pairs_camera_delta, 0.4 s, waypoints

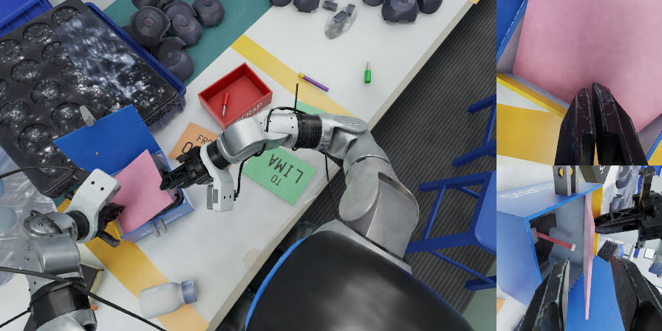R -142 38 576, -80 48 35, -43 -4 -90, 29. L -251 83 610, 24 -12 96, 86 49 -16, 0. Camera 690, 0 -31 -95

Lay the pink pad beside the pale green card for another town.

R: position x=-8 y=+4 z=+2 rotation rx=+0.2 ry=-0.1 rz=-0.1 grip=+1 | L: position x=+0 y=+0 z=+0 rotation rx=+0.0 ry=+0.1 rz=+0.1
